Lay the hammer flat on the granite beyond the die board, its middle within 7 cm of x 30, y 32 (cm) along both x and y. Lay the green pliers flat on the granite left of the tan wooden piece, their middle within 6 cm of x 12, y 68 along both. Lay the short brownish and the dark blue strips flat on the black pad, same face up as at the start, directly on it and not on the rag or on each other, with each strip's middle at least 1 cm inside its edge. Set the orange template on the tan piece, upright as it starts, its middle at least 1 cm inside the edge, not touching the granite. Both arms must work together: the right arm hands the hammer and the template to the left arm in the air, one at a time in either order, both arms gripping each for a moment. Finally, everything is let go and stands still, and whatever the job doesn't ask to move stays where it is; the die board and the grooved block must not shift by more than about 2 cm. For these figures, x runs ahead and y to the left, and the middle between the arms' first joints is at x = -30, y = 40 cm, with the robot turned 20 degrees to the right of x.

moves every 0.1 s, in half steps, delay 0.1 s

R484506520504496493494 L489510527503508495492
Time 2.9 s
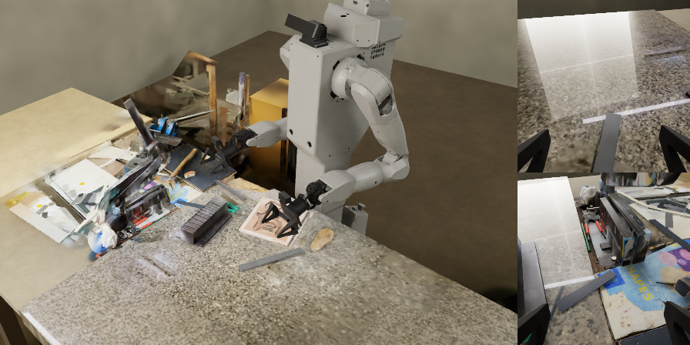C534 R443796684424536446443502582088e576784770 L509791581422534448444498583088e637785675

R465514541509492487494 L478522555506514492492
R451514559516488484489 L472528570509522487486
R450510553517484485492 L473528569509526482491
R464508536515488488500 L483520547506520484495
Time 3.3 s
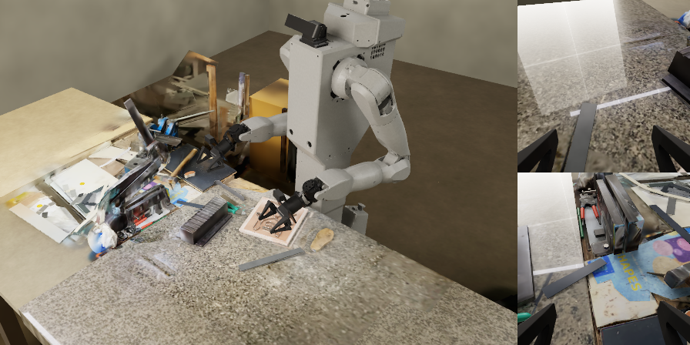C534 R437798692433548443436503577075e568785776 L504796593419543461455497589072e639785672

R463508538517488485494 L483516544503524485493
R463512540521482480494 L476516554505530482493
R457512546523480480491 L474520560506534477489
R448508556527482482494e375466589 L475518551503532478493
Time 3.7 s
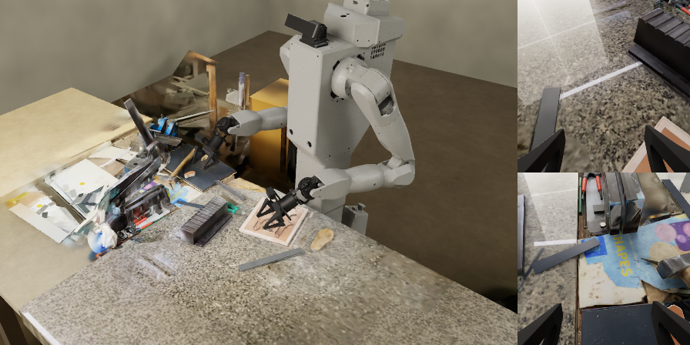C534 R432801700447563443428502570067e552784787 L500800604419555479473497596062e641786662

R455508549527480482492e369454591 L478518548500532478490
R457512550531476480495e337412629 L478520548501532477493
R451514559534474477492e301362656 L479520546500532476490
R445516567540472476494e273320663 L477518545497532476494e489484341
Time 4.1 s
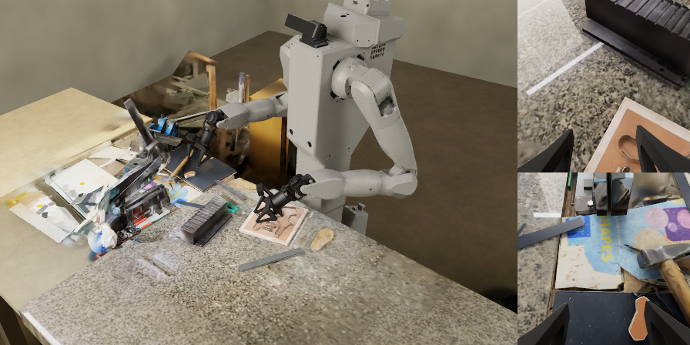C534 R427803704459573445422502562056e535777800 L495805616426568498495498600048e639787644

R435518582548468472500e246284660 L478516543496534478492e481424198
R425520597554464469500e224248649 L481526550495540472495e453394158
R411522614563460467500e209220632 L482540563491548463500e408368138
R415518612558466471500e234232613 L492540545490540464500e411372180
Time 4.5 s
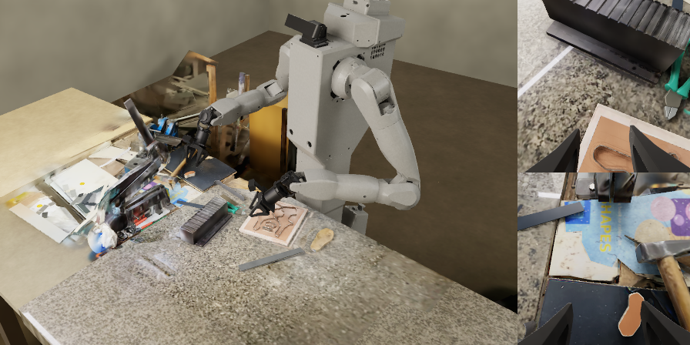C534 R425805706470580448416503554053e517765811 L489804625429570509510497599040e634783620

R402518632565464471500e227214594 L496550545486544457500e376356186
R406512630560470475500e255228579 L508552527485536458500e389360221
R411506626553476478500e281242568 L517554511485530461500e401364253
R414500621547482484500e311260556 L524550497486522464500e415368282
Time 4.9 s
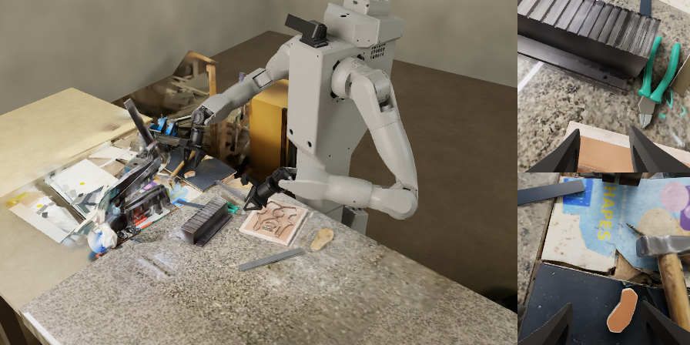C534 R423808709480587455411503545053e501752817 L486804633435574517521497598040e626777601

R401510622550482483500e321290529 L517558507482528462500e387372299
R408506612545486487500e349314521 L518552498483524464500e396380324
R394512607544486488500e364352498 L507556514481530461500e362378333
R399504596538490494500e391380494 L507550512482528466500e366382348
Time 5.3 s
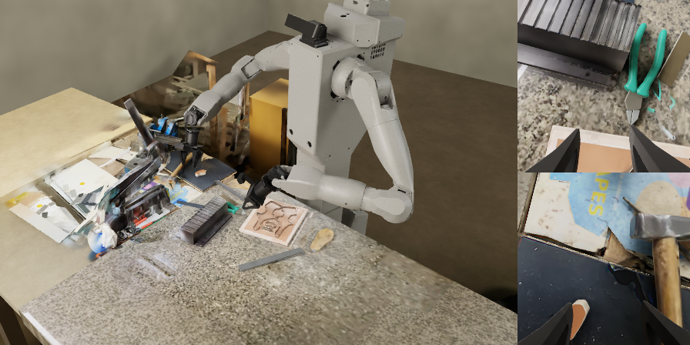C534 R419812715489593464408504539053e489740819 L485807636441578520529497596040e619771588

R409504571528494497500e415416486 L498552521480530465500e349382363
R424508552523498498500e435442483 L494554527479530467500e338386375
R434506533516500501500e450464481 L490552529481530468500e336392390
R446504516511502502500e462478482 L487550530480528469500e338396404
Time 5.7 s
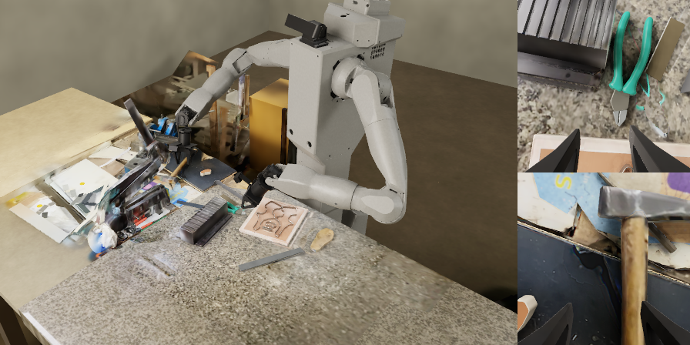C534 R412815721493596474407503537053e479732818 L485810642449583523536497593040e608765579

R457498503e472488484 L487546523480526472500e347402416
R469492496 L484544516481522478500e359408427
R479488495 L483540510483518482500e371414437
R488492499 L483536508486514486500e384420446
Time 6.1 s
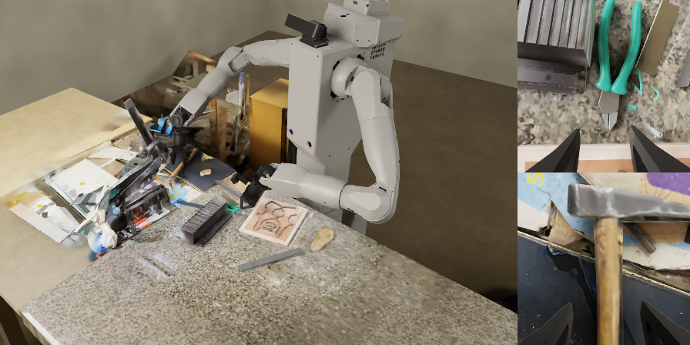C534 R407815721491597476407501537053e475729816 L484815646458588523544498590040e596757572

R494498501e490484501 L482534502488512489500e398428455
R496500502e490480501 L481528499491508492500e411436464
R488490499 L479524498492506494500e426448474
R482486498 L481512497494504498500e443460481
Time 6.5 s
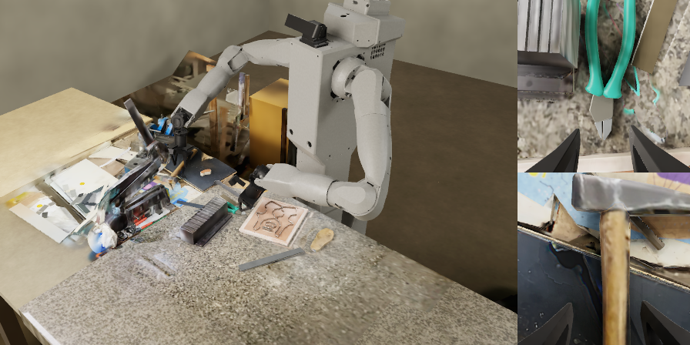C534 R407814721491597476407501538053e475728816 L483821646463591521547499588040e586750567

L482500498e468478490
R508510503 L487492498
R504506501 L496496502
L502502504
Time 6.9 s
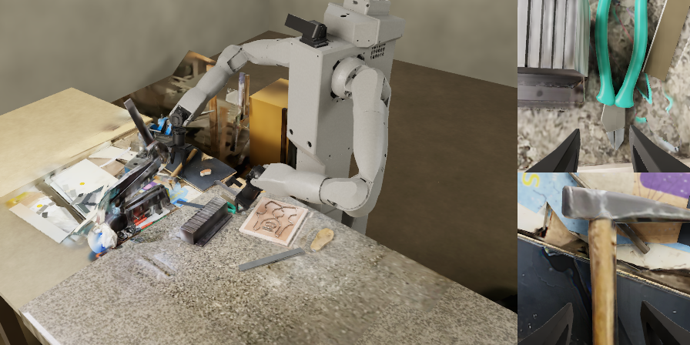C534 R408816722491597477407501537053e474727816 L480819645462590520548501588040e581746565

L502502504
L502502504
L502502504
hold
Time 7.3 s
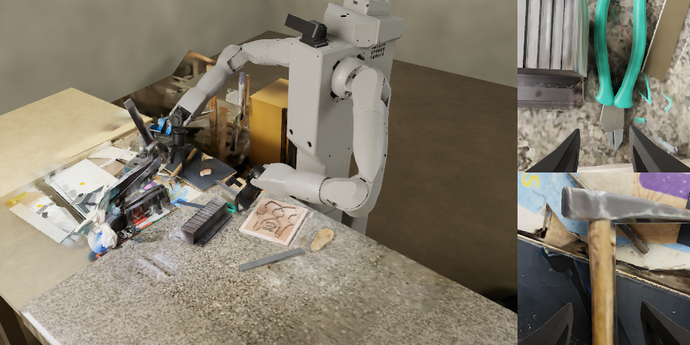C534 R407815721491597476407500537053e474727816 L480820646462590520548501588040e581747566

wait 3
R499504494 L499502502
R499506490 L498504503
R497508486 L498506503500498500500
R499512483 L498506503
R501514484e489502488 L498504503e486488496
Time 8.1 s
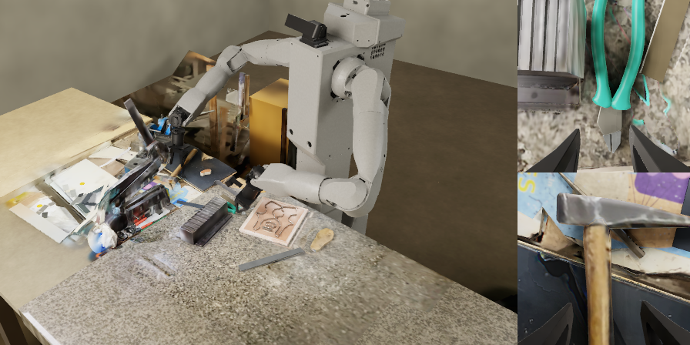C534 R406817720490597476407500538053e473728814 L481821647462590520547500588040e580747566

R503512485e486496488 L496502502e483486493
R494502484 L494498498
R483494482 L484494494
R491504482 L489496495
